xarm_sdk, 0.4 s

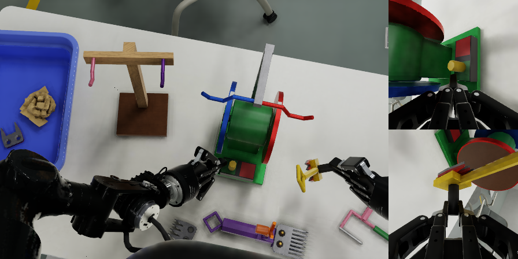R 408 -187 130, 49 62 -62, 32 53 79, 18. L 379 49 51, 66 -50 -55, -67 -6 -74, 0. Camera 78 32 1034, 35 9 -93, 25 -97 0
right.set_servo_cartesian([407.6, -187.4, 130.5, 128.1, 3.5, 144.4])
right.set_gripper_position(172)
left.set_servo_cartesian([379.3, 48.6, 50.6, -126.7, -22.0, -111.7])
left.set_gripper_position(0)

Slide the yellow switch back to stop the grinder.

right.set_servo_cartesian([414.8, -197.4, 131.0, 127.5, -17.2, 128.9])
right.set_gripper_position(0)
left.set_servo_cartesian([376.7, 46.2, 49.3, -126.9, -22.4, -111.8])
